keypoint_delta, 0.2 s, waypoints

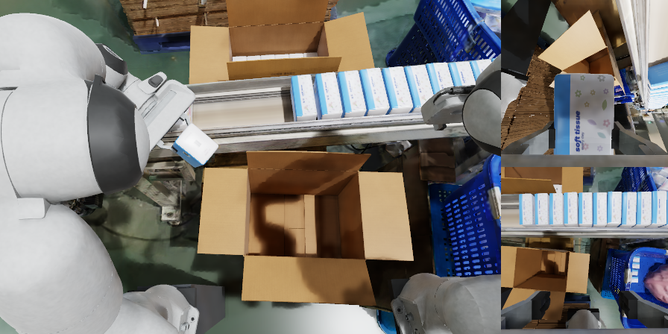R 395 581 300, 1 100 0, 100 -1 6, 78. L -183 710 335, 74 41 -53, 60 -5 80, 48. Camera 906, -3 94 35, 100 3 0

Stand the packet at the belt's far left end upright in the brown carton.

L519500489499494494506487500
